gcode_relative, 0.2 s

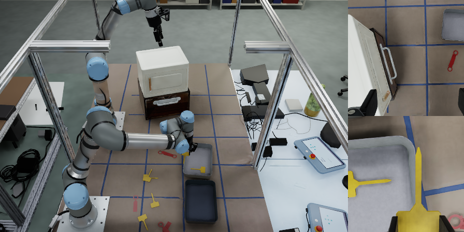R 570 -6 118, -1 0 -100, -98 20 1, 47. L 426 336 692, 26 0 -97, -1 -100 0, 87. Camera 496 -1158 1490, 0 74 -68, 100 0 0

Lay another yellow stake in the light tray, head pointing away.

T1 G91 G1 X12.8 Y2.2 Z-8.6 A0.0 B0.0 C-8.3 S6.4
T2 G91 G1 X0.0 Y0.0 Z0.0 A0.0 B0.0 C0.0 S87.8
